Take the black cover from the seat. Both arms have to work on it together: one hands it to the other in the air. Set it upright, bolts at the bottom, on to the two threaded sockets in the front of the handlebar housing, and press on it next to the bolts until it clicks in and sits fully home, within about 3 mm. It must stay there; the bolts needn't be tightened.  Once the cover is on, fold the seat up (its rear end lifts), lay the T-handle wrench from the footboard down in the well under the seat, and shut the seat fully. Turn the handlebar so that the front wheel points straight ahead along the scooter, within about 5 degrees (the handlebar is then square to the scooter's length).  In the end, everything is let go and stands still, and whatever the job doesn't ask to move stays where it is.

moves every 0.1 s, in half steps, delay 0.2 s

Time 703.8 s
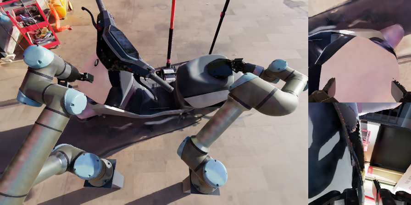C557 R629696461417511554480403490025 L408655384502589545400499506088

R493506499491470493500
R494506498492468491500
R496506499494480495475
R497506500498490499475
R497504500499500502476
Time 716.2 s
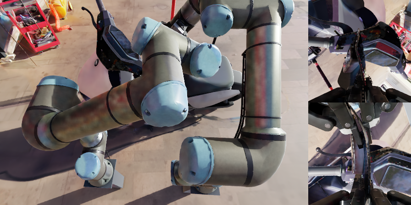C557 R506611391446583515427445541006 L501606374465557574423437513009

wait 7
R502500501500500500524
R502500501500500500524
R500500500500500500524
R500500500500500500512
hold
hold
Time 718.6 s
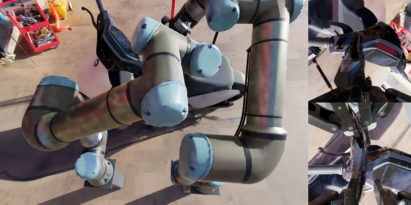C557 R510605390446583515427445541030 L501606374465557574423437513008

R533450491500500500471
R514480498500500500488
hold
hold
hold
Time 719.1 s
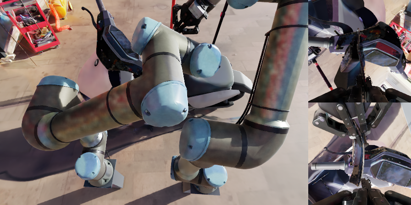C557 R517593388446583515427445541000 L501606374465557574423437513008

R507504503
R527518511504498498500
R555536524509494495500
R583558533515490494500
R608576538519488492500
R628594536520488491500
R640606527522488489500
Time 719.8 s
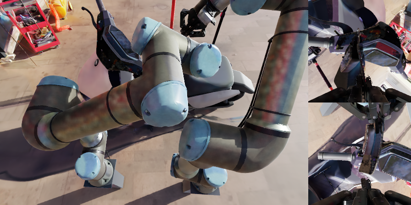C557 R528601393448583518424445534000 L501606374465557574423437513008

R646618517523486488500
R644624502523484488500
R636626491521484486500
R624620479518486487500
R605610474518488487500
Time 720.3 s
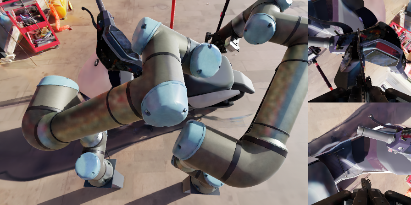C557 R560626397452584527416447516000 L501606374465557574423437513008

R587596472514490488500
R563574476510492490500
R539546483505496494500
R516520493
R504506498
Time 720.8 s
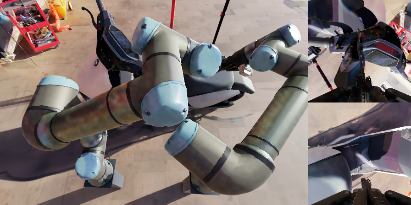C557 R580648392457584533411454503000 L501606374465557574423437513008

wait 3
L497500498
L487498494501496498492
L469494491504492498493
L450490486507488495492
L435486482511486493492
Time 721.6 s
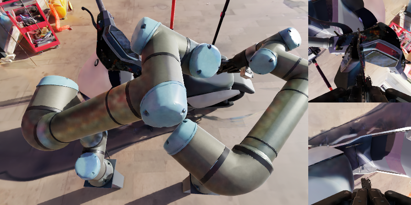C557 R582649391458584534411455502000 L499606374464557574423438510008

L422486479513484493493
L411482480516482493492
L401478480519480492492
L395474480523480490493
L390472484526480490493
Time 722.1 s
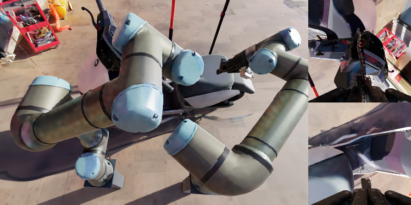C557 R582649391458584534411455502000 L483603370458552575419441496008

L388470487527480488493
L387468491528482487493
L391466495530484488492
L396466499530486488493
L402466501530486488493
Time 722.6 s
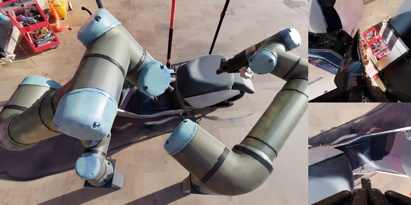C557 R582649391458584534411455502000 L458596367451540577417452472008

L411468503529490490493
L421470506526492490493
L434472506523494490492
L445476505519496492493
L461482504515498494493
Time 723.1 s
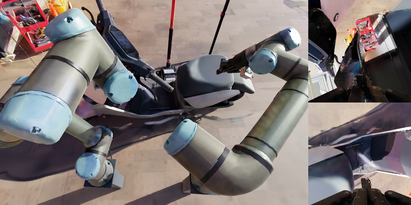C557 R582649391458584534411455502000 L438589367447527580417467456008

L475490503510498498493
L489496501
hold
hold
hold
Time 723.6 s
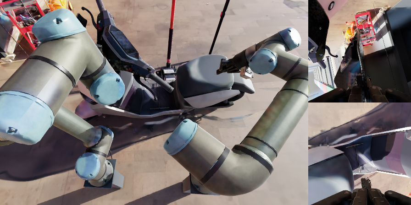C557 R582649391458584534411455502000 L431586368446521581417474451008

hold
L504502501502496501493
L516510502502488504492
L532526511504474508493
L542544524506464512493
L543560545507456513493
L534574563506456515493
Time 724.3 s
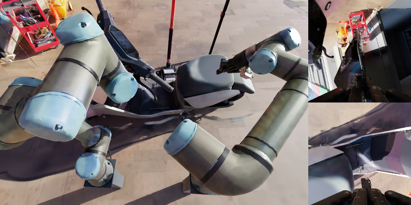C557 R582649391458584534411455502000 L434588369437518576423473443008

L520580575504458514493
L505574571501466511493
L497552552501476506493
L497524526500490503493
L499506507
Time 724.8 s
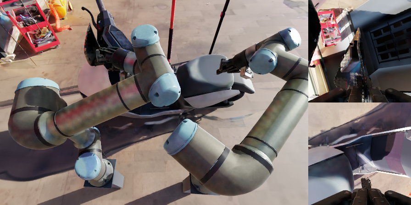C557 R582649391458584534411455502000 L440604383415508553448468421008

hold
hold
hold
L508506506499494502493
L526520518501482506493
L547542540502468510493
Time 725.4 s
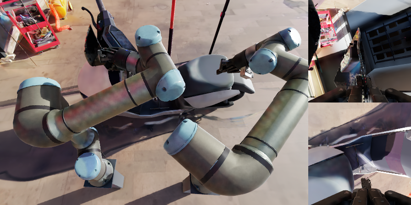C557 R582649391458584534411455502000 L439606385414507550450468419008

L557562556503460512493
L551570561503460512493
L534556547502470510493
L514530524502486504493
L503508505
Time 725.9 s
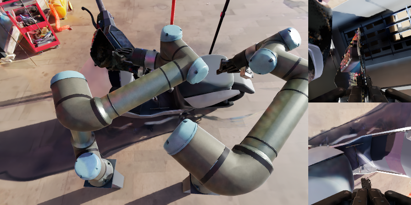C557 R582649391458584534411455502000 L449617394404499528474466410008

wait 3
L500502503
L503502505
L505502507
L505504507
L503502505
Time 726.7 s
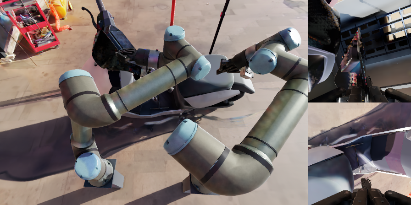C557 R582649391458584534411455502000 L451620397403498524478466408008

L503502505
L503502505
L503504505
L503504505
L503502505
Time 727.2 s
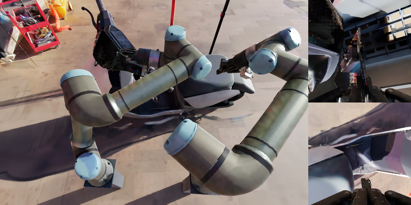C557 R582649391458584534411455502000 L451620398403498524478466408008

L503502505
L503502505
L503504505
L503502505
L503502505501500498493
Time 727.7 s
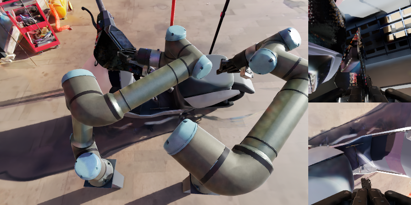C557 R582649391458584534411455502000 L452621398403498524478466408008

L503502505502502497493
L503504505
L502504504
hold
hold
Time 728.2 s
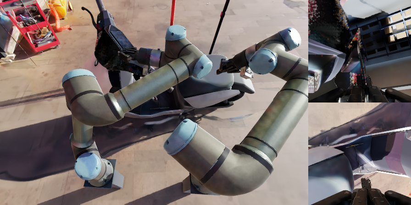C557 R582649391458584534411455502000 L453621399403499525477467408008

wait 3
L502500501501500498492
L503502502
L503502502
L503502505502502497493
L503502505
L503502505
L503502502502502497492
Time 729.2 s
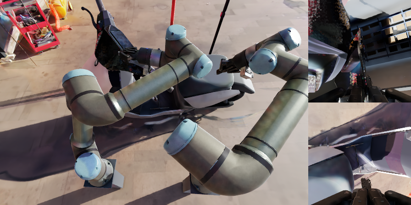C557 R582649391458584534411455502000 L453621400403500525476469408008

L502502504504502495493
L502502504505502497493
L502502504505502497493
hold
hold
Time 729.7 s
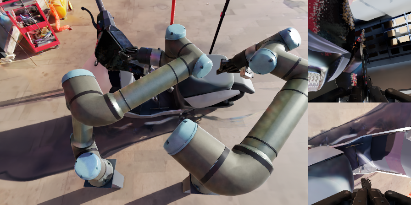C557 R582649391458584534411455502000 L453622400404502527474472408008

hold
hold
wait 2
L502500501498500503519
L502500501493498505519
L500498500492496507519
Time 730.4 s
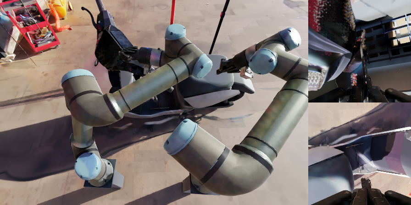C557 R582649391458584534411455502000 L453622400404502527474473407008

L498498499492494507509
L511498496496496505500
L522500495
L532500492
L525500494
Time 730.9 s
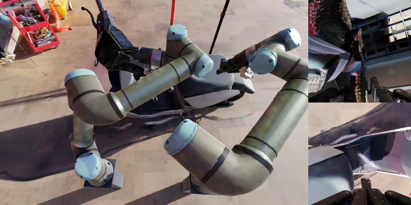C557 R582649391458584534411455502000 L454621400403500524477468408027

L525500494
L525500494
L529500493
L526500493
L522500495
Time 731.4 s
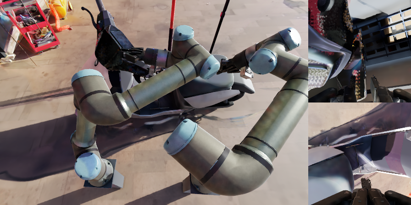C557 R582649391458584534411455502000 L461621399403500524477468408027

L517466495500500500484
L515430497500500500484
L510440498500500500484
L506476499
hold
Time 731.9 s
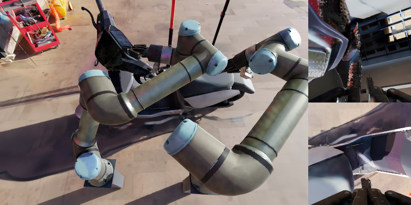C557 R582649391458584534411455502000 L464614398403500524477468408011

hold
hold
L497498498504502495500
L492490491511510483500
L484482485524518463500
L479470478537526445500
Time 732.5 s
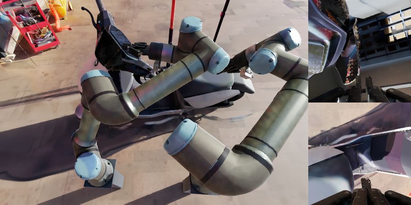C557 R582649391458584534411455502000 L465613397403501525476469408010

L476462476548530431500
L476450476552532422500
L475442477553532414500
L475436480552530413500
L474436482548526418500
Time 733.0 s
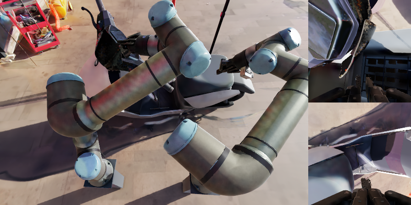C557 R582649391458584534411455502000 L460605392420533550453517413010

L474438484539518429500
L476448488529514444500
L482466493519508464500
L491486498508504483500
hold
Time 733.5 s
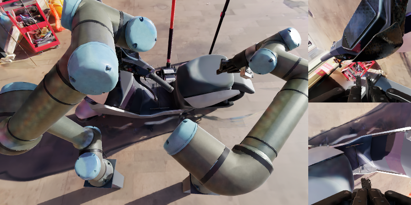C557 R582649391458584534411455502000 L454591389457549576466569436010

hold
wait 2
L499502502
L495512503501498496500
L491524508500496490500
L484538513501492486500
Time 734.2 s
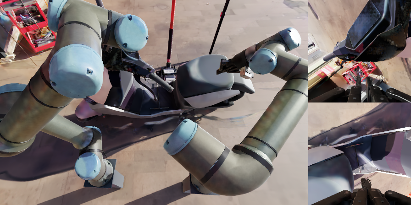C557 R582649391458584534411455502000 L454591389458550576468570436010

L478550518501492483500
L471560520502490478500
L467566522502490476500
L464572522503488474500
L460576524504488473500
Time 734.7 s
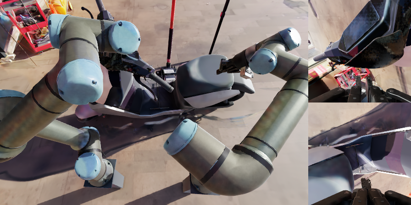C557 R582649391458584534411455502000 L449602393461555574483575436010

L454578522507486472500
L451576522507488472500
L449574518508488473500
L449570516509490476500
L452564512509490479500
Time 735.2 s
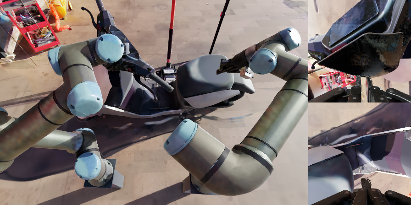C557 R582649391458584534411455502000 L440618398465559573504579438010

L457556509509492482500
L462546506507494485500
L472536503506496489500
L480522502503498493500
L492510501
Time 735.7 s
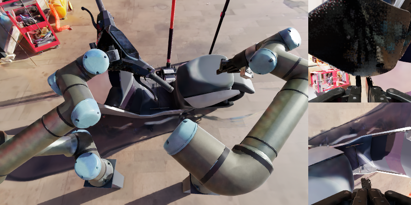C557 R582649391458584534411455502000 L429631400470559575521581445010

L497502500
hold
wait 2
L503504505499500502490
L507508511499500502490
L510508513500498500490
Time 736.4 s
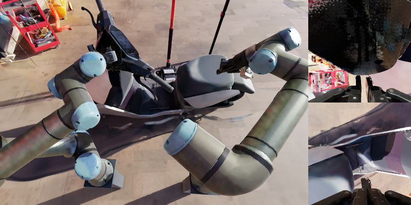C557 R582649391458584534411455502000 L428633400471559575523581446010

L508506512
L507504508
L503502505
L502504504
L502502504
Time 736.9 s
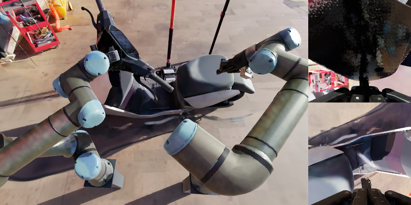C557 R582649391458584534411455502000 L430634403470559575523581446000

L502502504
L503502502
hold
L502502504
hold
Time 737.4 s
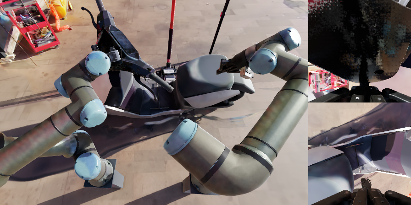C557 R582649391458584534411455502000 L431634403470559575523581446000

L502502504
hold
L503502502
L503502502
L502502504
L502502504
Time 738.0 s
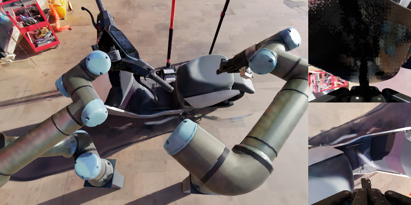C557 R582649391458584534411455502000 L431635404470559575523581446000

L502502504
L503502502
hold
L502502501
L502502504
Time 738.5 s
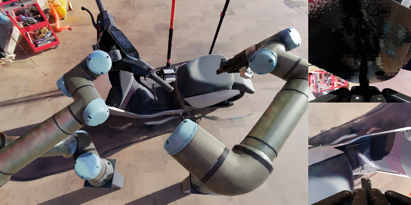C557 R582649391458584534411455502000 L431635405470559575523581446000

L502502504
L500500500
hold
L502500504
L502500504
L495492496
L500500500
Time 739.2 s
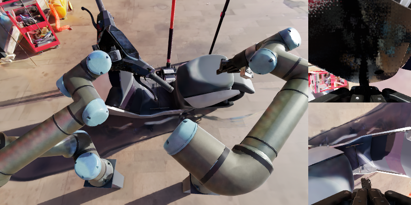C557 R582649391458584534411455502000 L431635404470559575523581446000

L500500500
L502504501
L498500496
hold
hold
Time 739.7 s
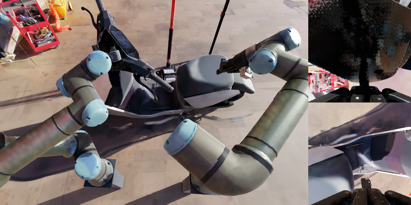C557 R582649391458584534411455502000 L431635404470559575523581446000

hold
hold
L493492492
L487486484
L478460467
L473438458
